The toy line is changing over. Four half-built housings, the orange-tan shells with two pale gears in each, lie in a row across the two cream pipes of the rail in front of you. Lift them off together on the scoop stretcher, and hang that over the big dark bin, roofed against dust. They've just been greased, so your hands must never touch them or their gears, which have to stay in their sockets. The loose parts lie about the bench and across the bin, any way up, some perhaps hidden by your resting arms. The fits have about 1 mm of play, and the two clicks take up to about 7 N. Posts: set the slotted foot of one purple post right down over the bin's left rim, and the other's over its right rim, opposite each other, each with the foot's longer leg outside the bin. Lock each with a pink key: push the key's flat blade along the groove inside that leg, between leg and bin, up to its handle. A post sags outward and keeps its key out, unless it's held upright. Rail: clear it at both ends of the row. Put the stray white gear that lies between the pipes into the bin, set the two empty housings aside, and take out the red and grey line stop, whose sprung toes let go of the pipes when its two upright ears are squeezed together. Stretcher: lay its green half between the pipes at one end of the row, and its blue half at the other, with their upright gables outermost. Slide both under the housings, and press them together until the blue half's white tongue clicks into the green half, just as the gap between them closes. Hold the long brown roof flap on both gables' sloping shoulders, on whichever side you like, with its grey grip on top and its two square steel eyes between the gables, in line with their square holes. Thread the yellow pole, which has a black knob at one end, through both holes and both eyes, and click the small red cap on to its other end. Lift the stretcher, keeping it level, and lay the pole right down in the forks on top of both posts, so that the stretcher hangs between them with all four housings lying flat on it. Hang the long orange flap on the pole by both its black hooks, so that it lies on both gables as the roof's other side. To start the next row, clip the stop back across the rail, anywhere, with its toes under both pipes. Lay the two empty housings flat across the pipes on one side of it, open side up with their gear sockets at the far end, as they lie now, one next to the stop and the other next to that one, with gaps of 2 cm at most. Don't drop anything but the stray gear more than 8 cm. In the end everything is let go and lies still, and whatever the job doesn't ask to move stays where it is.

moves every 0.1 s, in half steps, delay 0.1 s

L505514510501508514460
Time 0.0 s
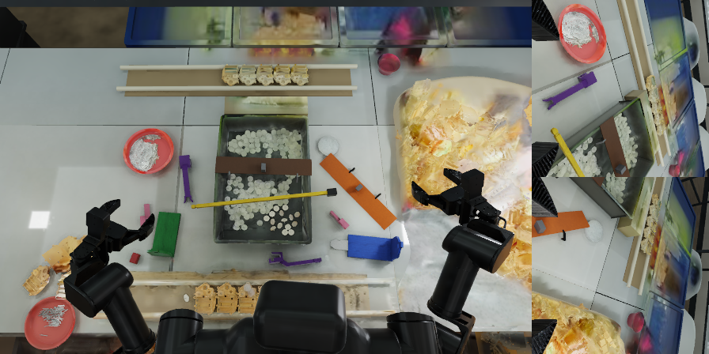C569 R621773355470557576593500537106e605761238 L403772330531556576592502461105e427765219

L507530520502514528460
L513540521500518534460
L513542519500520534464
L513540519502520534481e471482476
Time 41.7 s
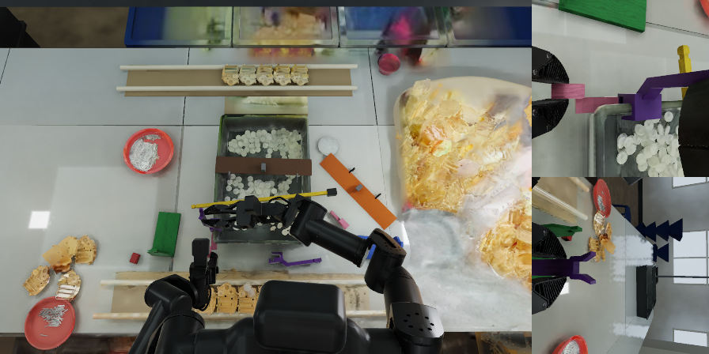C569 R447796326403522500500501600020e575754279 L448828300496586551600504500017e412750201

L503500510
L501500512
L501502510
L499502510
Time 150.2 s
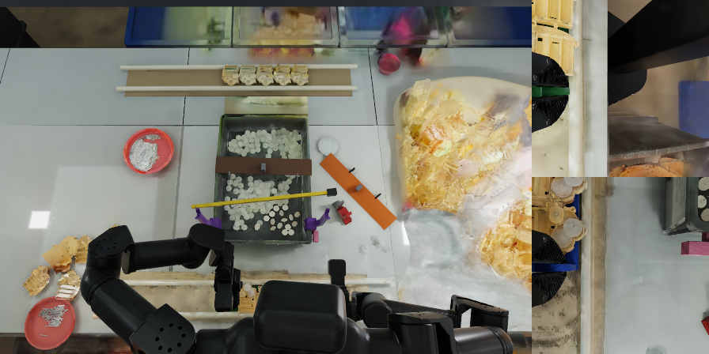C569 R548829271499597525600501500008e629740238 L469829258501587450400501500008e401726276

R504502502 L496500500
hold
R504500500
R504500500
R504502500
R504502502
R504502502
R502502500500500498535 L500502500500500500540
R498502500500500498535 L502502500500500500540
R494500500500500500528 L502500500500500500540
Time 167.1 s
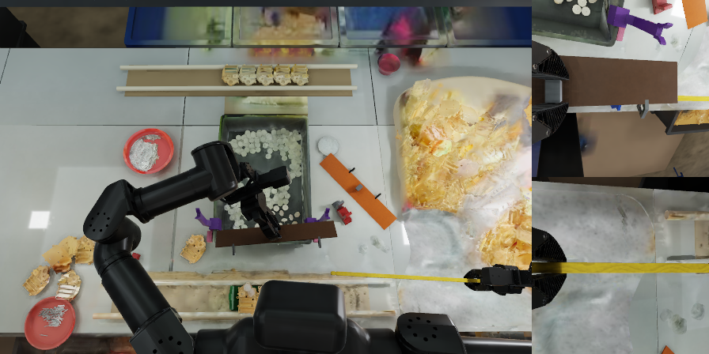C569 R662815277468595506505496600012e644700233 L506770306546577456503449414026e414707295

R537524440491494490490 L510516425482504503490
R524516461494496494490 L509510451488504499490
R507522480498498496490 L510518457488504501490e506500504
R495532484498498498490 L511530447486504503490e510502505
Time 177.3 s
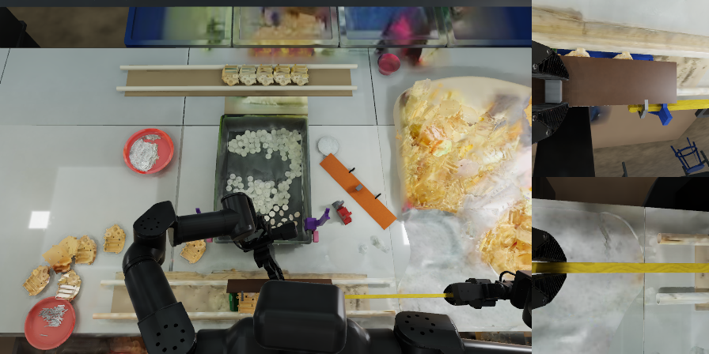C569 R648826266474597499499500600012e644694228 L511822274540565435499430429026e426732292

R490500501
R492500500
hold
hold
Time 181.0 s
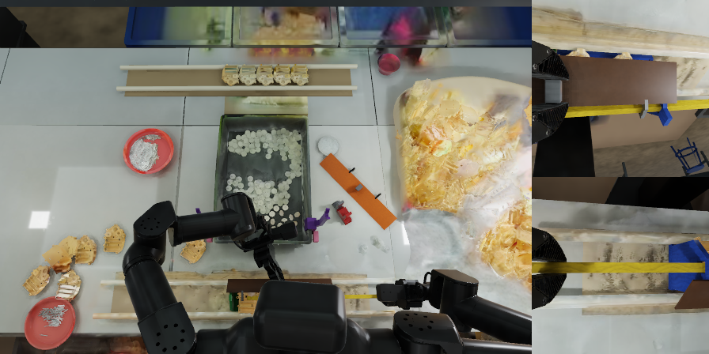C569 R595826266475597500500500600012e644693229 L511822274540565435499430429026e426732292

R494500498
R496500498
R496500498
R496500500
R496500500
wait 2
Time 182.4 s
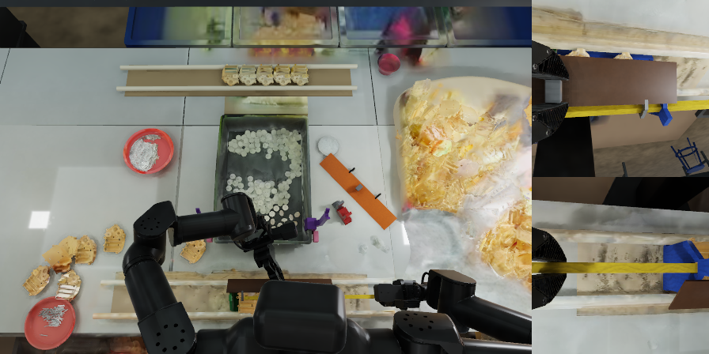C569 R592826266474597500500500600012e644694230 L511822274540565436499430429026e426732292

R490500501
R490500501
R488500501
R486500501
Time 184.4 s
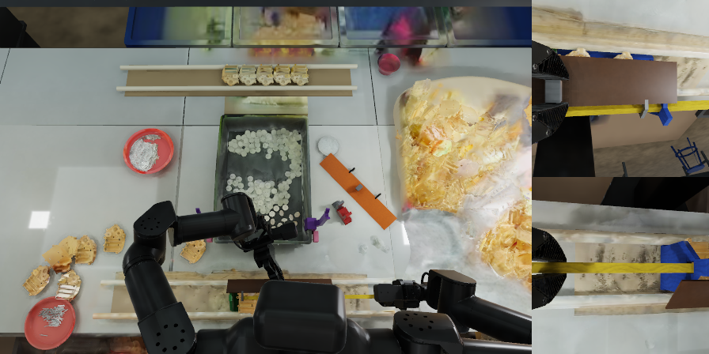C569 R592825265473596500500500600012e644694229 L511822274539565435500430429026e426732292

R504502500
hold
hold
R498504498 L498500500
R496506496 L496498498
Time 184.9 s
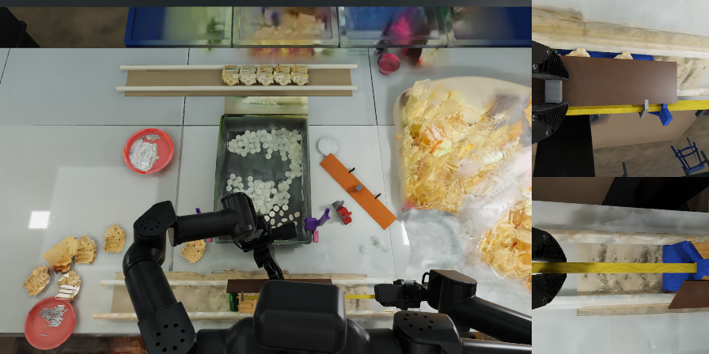C569 R593826265474597500500500600012e644694229 L511822274539565435500430429026e426732292

R496506496 L496498498
R492502498
R490502499
R486500497
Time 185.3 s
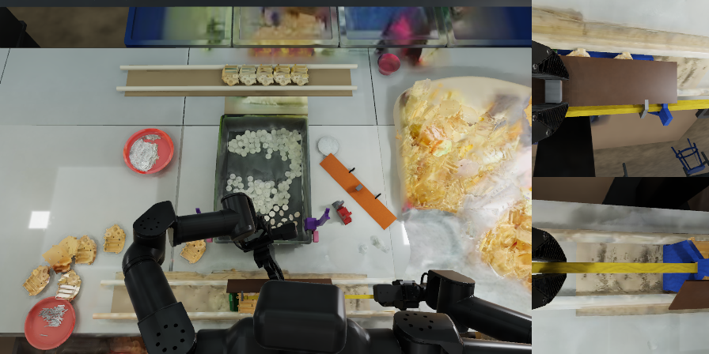C569 R592826265474597500500500600012e644694230 L511822274539566436499430428026e425732292

R484500497
R482498499
R480498499
R476498499
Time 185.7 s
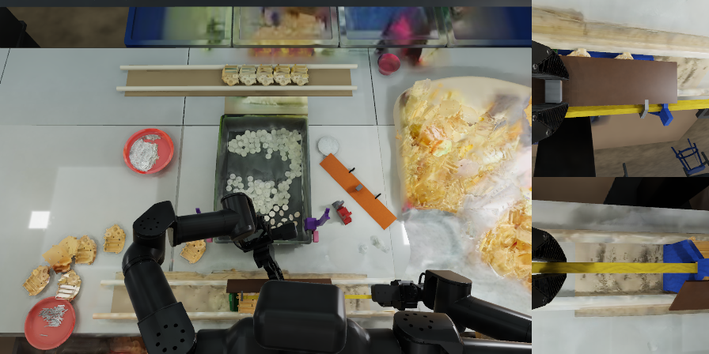C569 R592827265476597500500500600012e644695230 L511822274539566436500430428026e425732292

R474498497
R470496498
R500500500500500500490 L500500500
hold
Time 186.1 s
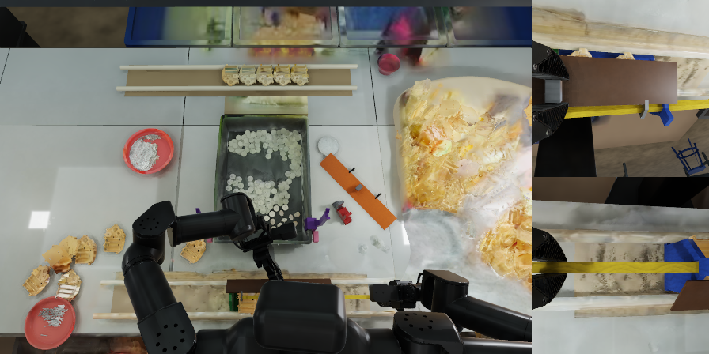C569 R591827265477597500501500600012e644696231 L510822274539566436500430428026e425732292

hold
R496498500
R496498500
R504496498500498504490
R510490497500498506490
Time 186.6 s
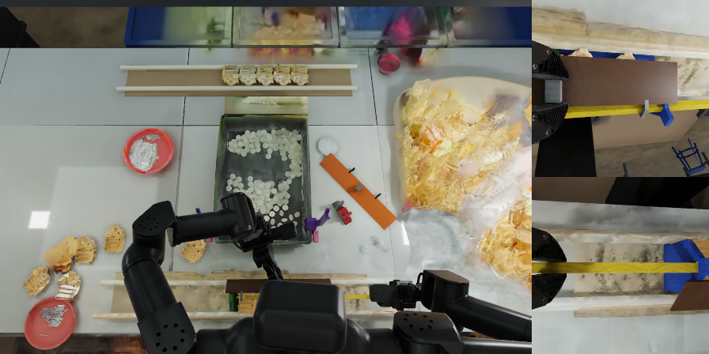C569 R591827265476597500500500600012e644696231 L510822274539566436500430429026e425732292

R510494497
R506498500
hold
hold
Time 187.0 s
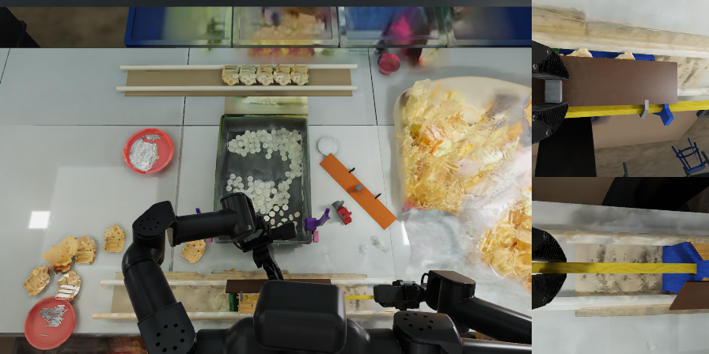C569 R592826265474597500500500600012e644694230 L510822274539566435500430429026e425732292

R496498500
R492496500
R486496501
R482498501
R480500501
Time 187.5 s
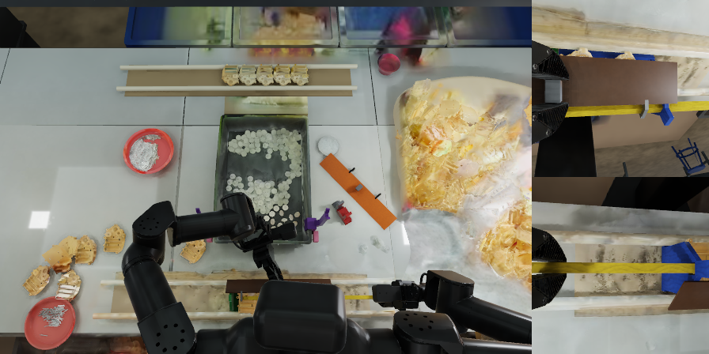C569 R591825265475597500500500600012e644694230 L510822274539566435500430429026e425732292

R480500501
R480498501
R482498501
R482498501
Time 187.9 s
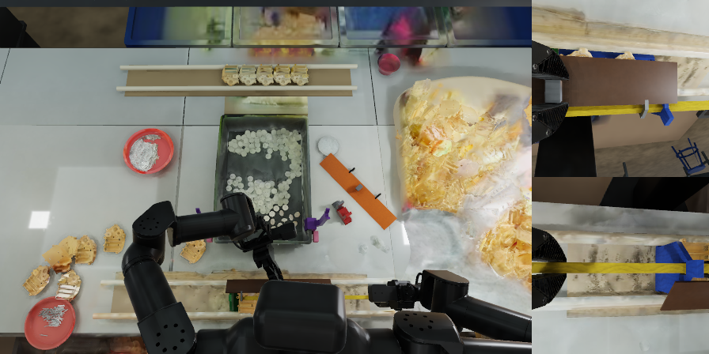C569 R588826265475597499500501600012e644696231 L510822274539566435500430429026e425732292

R480498501
R482498501
R488500499
R490500497
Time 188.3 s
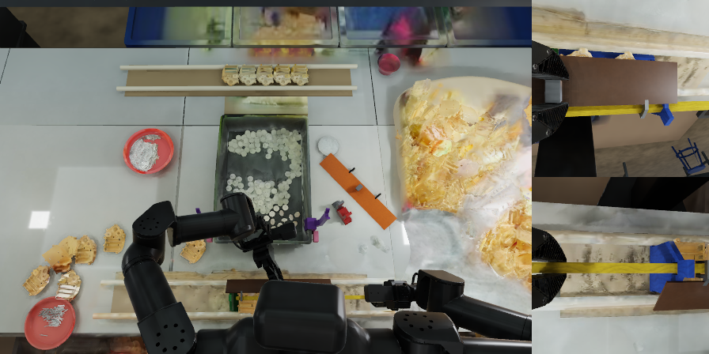C569 R586825265475597500500500600012e644697232 L510822274539566435500430429026e425732292

R492500500
R492500504
R494500502
R496498500
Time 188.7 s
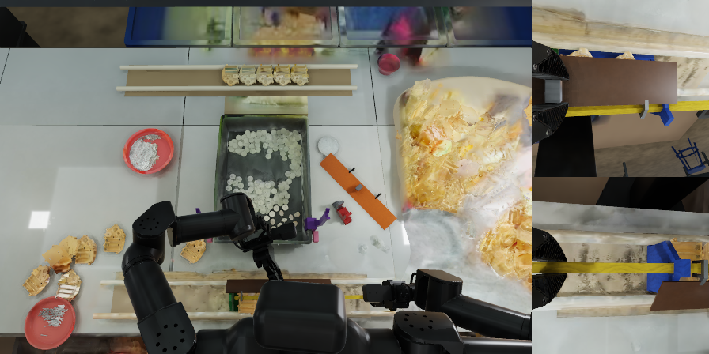C569 R585826265474597499500500600012e644698232 L510822274539566435500430429026e425732292

R492498498
R486500499
R482500499
R482500499
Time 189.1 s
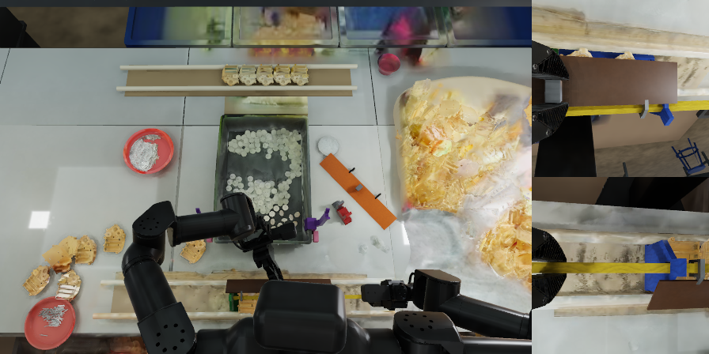C569 R583825265474597500500500600012e644698233 L510822274539566435500430429026e425732292

R482500499
R482500499
R482500499
R482500499
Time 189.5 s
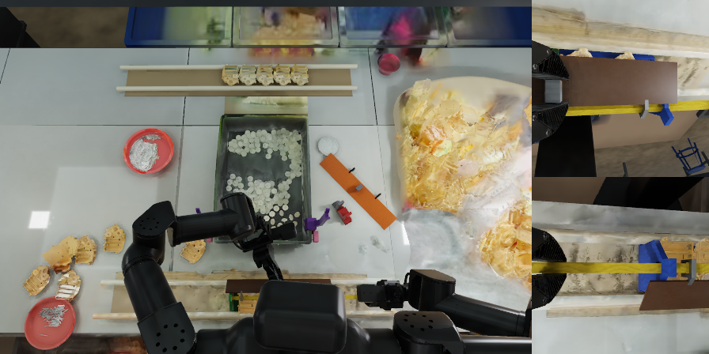C569 R580826265474597500500500600012e643700234 L510822274539566435500430429026e425732292

R482498499
R484498501
R484500501
R482500501
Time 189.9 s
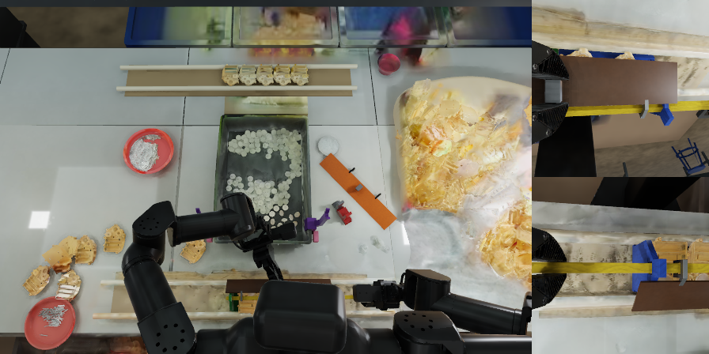C569 R577826265474597499500500600012e643702235 L510822274539566435500430429026e425732292

R482500499
R486498501
R492498500
R496498500
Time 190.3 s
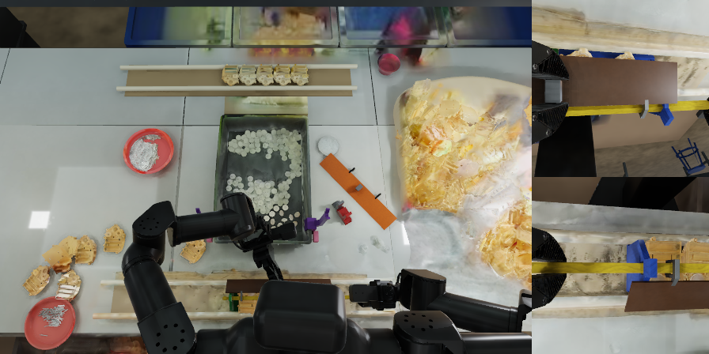C569 R575826265474597499500500600012e643704237 L510822274539566435500430429026e425732292

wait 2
R472500500
R450500501
R444498503
R460498502
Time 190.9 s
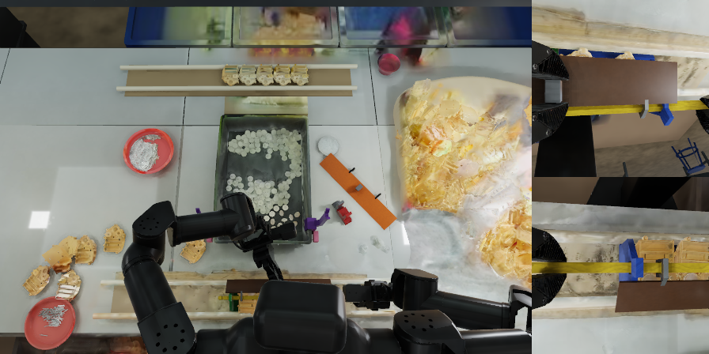C569 R570826265475597499500501600012e642708240 L510822274539566435500430429026e425732292

R466498500
R472500500
R472498500
R478500501
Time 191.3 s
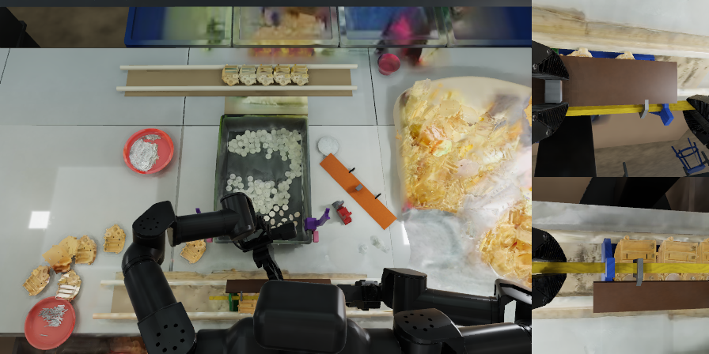C569 R563826265474597500500500600012e641714244 L510822274539566435500430429026e425732292

R482500501
R484500501
R486500501
R484500499
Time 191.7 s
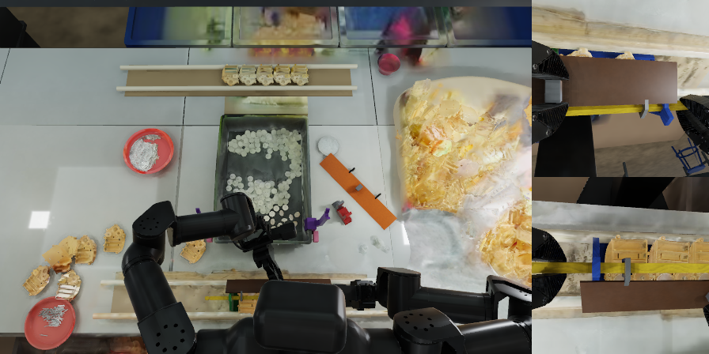C569 R560826265474597499500501600012e639717246 L510822274539566435500430429026e425732292

R486498499
R492498500
hold
hold
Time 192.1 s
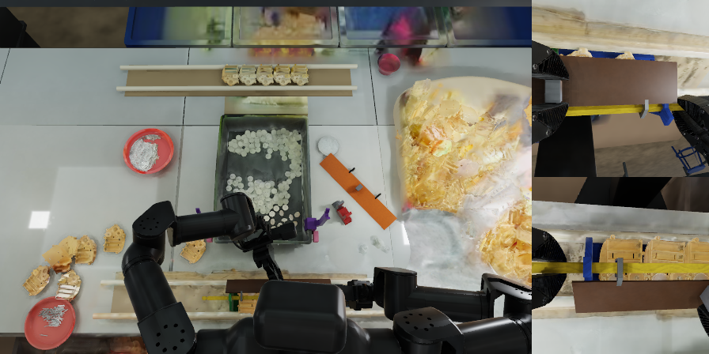C569 R558826265474597500500500600012e638718247 L510822274539566435500430429026e425732292

hold
R498500500500500500540 L500498502500500500529
R498500500500500500540 L500496502500500500529
R500500500500500500536 L500496502500500500526
R502502498500500500518 L502496504500500500511
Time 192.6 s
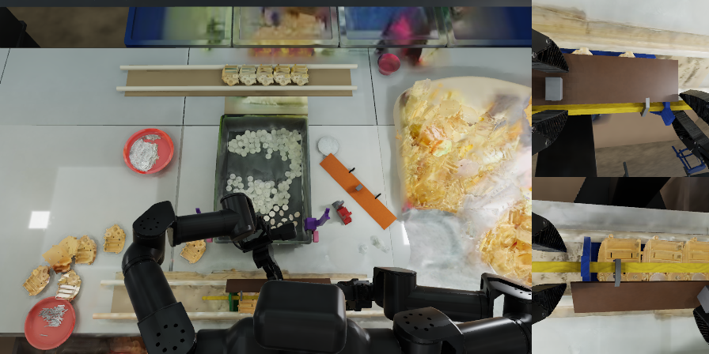C569 R557825265474597500500500600041e639718247 L510822274539566435500430429047e425732292

R508478498500500500507 L491482521
R516452499 L482468535
R521446517498500506500 L456472540506492502500
R524452531495500514500 L440482537510486503500
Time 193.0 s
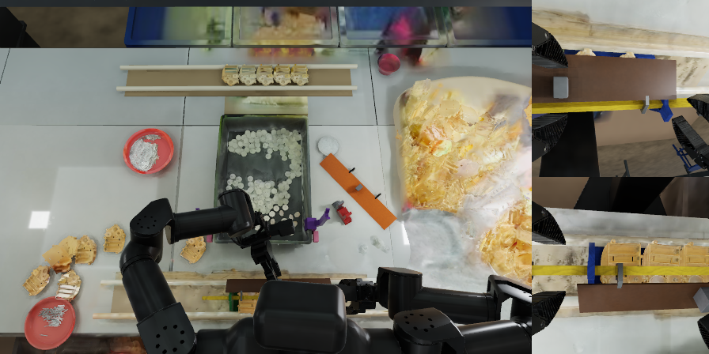C569 R559820265473596498499502600053e640714245 L507819277539566435500430429053e423729292

R526468533497502510500 L447488527508486504500
R526490539497504510500 L449496517508486504500
R518500537493502518500 L439502511512482505500
R528508545491502521500 L427508514512478507500
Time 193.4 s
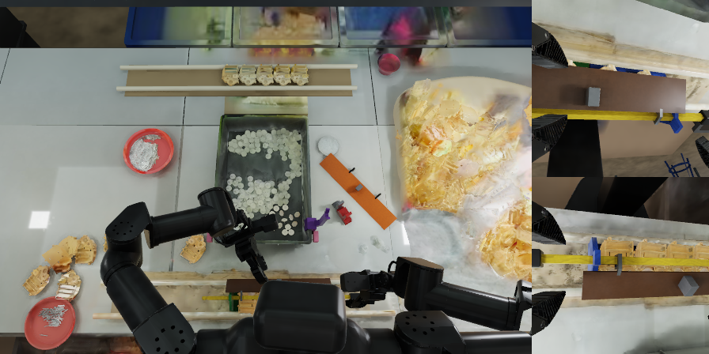C569 R561814270462592494499506600053e643704239 L495818281543571444510435425053e412725287

R524506531495502512500 L456502506506488502500
R521506527497504510500 L458502506508488502500
R515504523493502518500 L444504509510482503500
R526508531493504520500 L424508510510478507500
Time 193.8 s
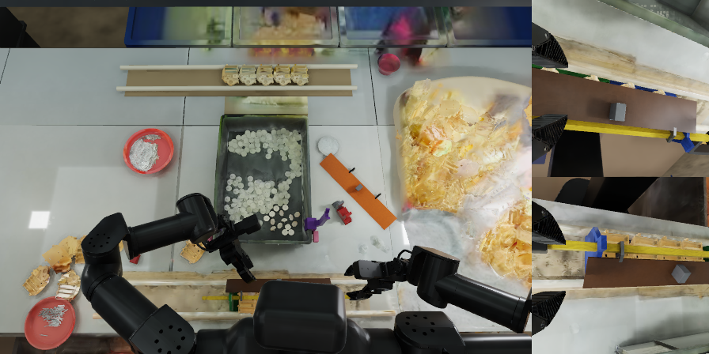C569 R564814275450586489498511599053e643702238 L484820283546576454520441422053e401722279

R521508523497502512500 L456504508508486504500
R517508515497502512500 L458502506508488502500
R513504513493502520500 L443504511512484503500
R523510515493504522500 L423510512512478507500
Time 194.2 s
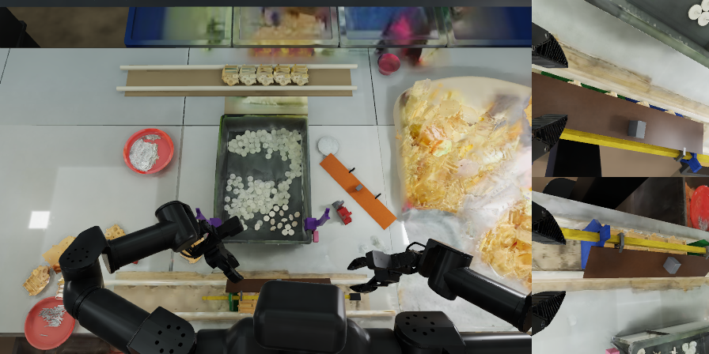C569 R567815279440579487498514599053e643704239 L473821284548580465531447421053e393718270

R519510511497502512500 L454504504506486504500
R516510503497502512500 L454506504506486504500
R510504505497502522500 L443506511512484505500
R520510503497504522500 L422510508512480507500
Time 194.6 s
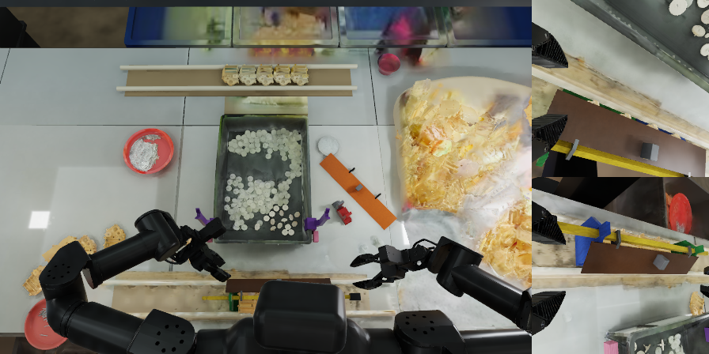C569 R569815282429569486497516599053e642707241 L462823286548584476542453422053e387714260

R518512501497502512500 L454506502506486504500
R516510495499502514500 L452506505506486504500
R512506497501502522500 L441506511510484505500
R519514489499502522500 L420510508512478507500
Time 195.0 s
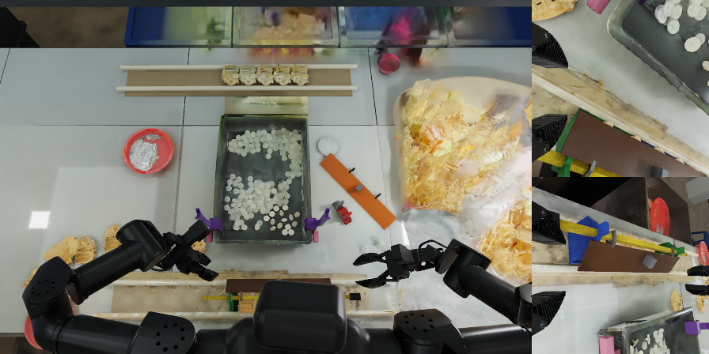C569 R571815283420558487496516599053e641712243 L451824288548587487552460424053e383710252

R516512491499502512500 L452506505508486504500
R515512487501504512500 L448508503506486506500
R513506483503504520500 L441508511510484505500
R519514473503502522500 L420512508512478507500
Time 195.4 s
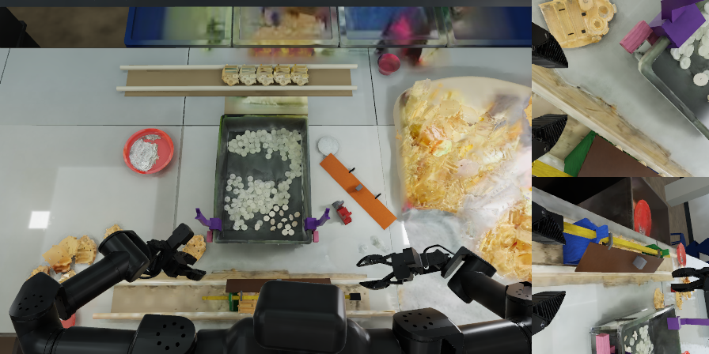C569 R573816282412547490496514599053e639719245 L439826289545589498561467428053e381706244

R515514479501502512500 L448508503508486506500
R514514471505504510500e485538485 L448506501506486504500
R514506463509504518500 L439506511510484505500
R517512449509506520500 L416512509511478509500
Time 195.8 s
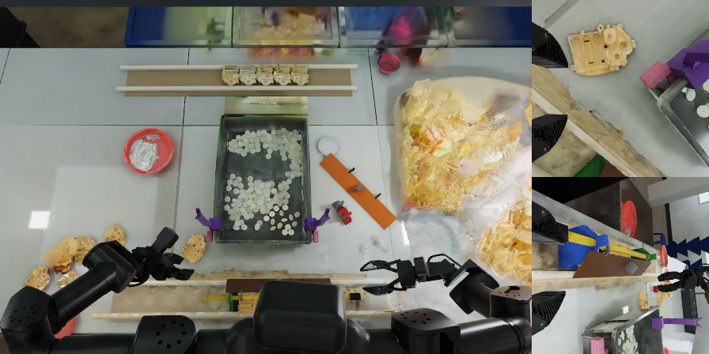C569 R576817277407536494497509600053e635728244 L428827291542590509570474434053e380703238

R512514465505504510500 L448506503506486504500
R510514463502502506500 L448506503506486504500
R510506465506502508500 L436508509510482505500
R509510449506502508500 L418510506512478507500
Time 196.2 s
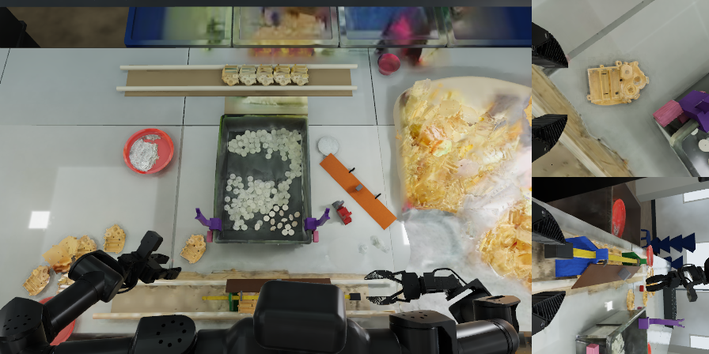C569 R578818270404528498499504600053e631737241 L416829292537591519578481441053e379701234

R508508468504502504500 L446506501508486506500
R503506484 L448506501506488506500
Re501502484 L438508509510484505500
Re501500484 L418510508510478507500
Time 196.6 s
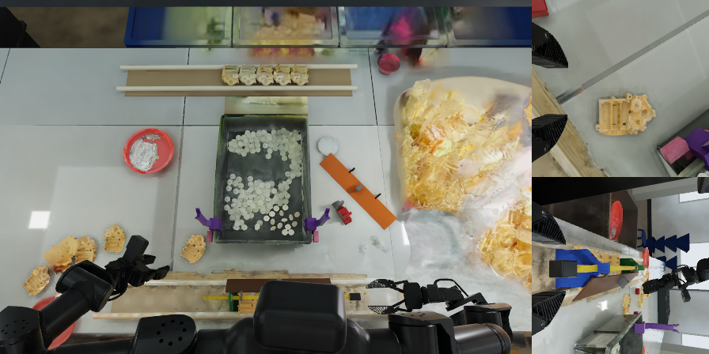C569 R579819265403525499499502600053e628741238 L405831294531590530585487449053e379700231

R502500504 L444508501506486506500
L448506503506488506500
R500502494 L446506507508486506500
L442506505508486506500
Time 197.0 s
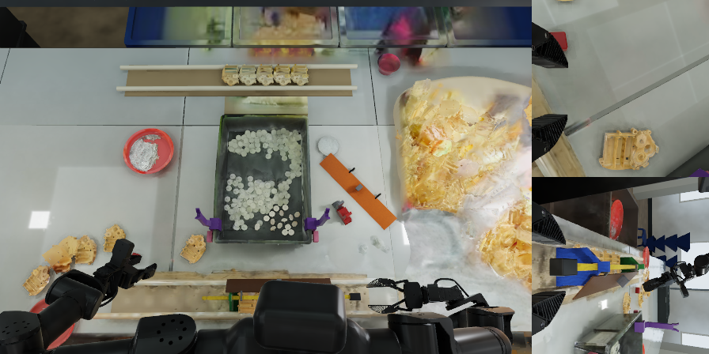C569 R579819265403525500500501600053e628741236 L393832295524589538590494458053e379700230

L456506504508488504500
L474504501504492502500
L480504499502494502500
Re499500486 L478502505504494502500
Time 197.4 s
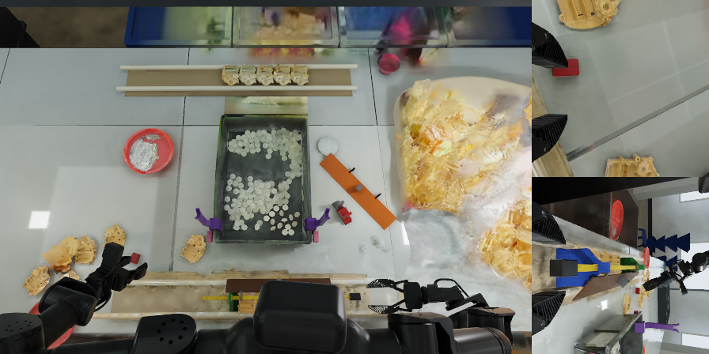C569 R579819265403525499500501600053e628741236 L385833295519588543593497465053e379700230

Re499502484 L476502505504496502500
R500498506 L480502503502496502500
L484500503
L488500503502496502500
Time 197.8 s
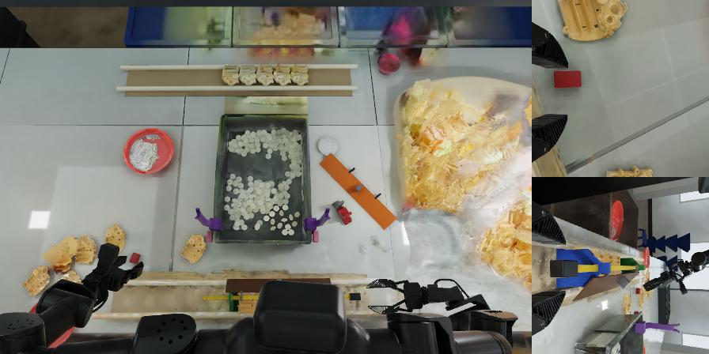C569 R579819265403525499500502600053e628741234 L381834296517587546595499468053e379701231

L488500505
L490502503502498500500
L488500505504496500500
L492500502
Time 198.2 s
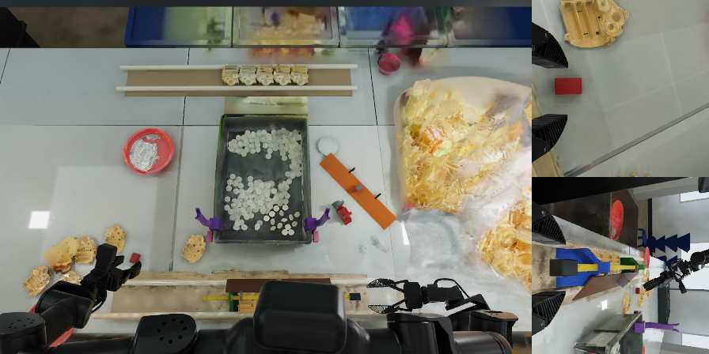C569 R579819265403525499500501600053e628741234 L379834296515587547595500470053e379701231

L496500500
Re499502488
Re499502490
L498498504
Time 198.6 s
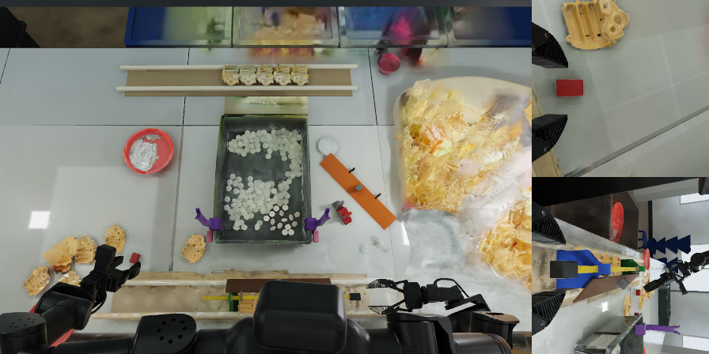C569 R579819265403525499499502600053e628741233 L379834296515587548596500470053e379702231

L498498504
hold
hold
hold
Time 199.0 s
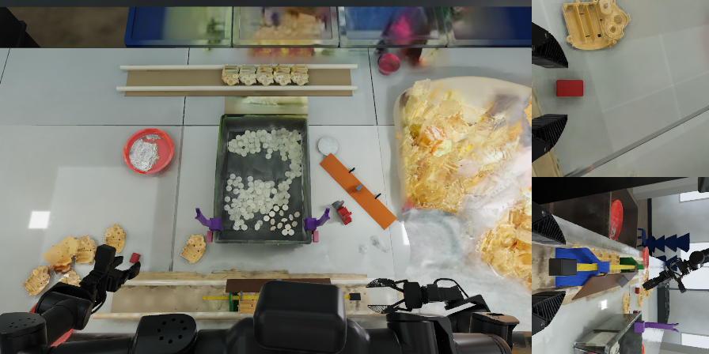C569 R579819265403525500500501600053e628742233 L379834296515587548596500471053e379702231

hold
hold
hold
hold
